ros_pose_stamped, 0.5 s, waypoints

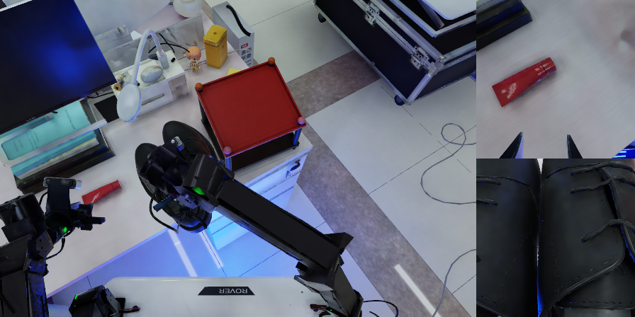R 259 78 252, 44 18 -88, 57 -82 11, 14. L 228 345 176, 66 -5 -75, -7 -100 1, 29. Camera -13 -40 908, 46 1 -89, 0 -100 -1
right_pose: {position: {x: 0.2590, y: 0.0782, z: 0.2522}, orientation: {x: -0.921, y: -0.302, z: -0.245, w: 0.020}}
right_gripper: {position: 0.0144}
left_pose: {position: {x: 0.2276, y: 0.3446, z: 0.1764}, orientation: {x: 0.936, y: -0.029, z: 0.352, w: 0.015}}
left_gripper: {position: 0.0292}

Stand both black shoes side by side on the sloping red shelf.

right_pose: {position: {x: 0.3216, y: 0.0339, z: 0.3086}, orientation: {x: -0.907, y: -0.269, z: -0.312, w: 0.090}}
right_gripper: {position: 0.0000}
left_pose: {position: {x: 0.2274, y: 0.3448, z: 0.1763}, orientation: {x: 0.936, y: -0.029, z: 0.352, w: 0.015}}
left_gripper: {position: 0.0303}
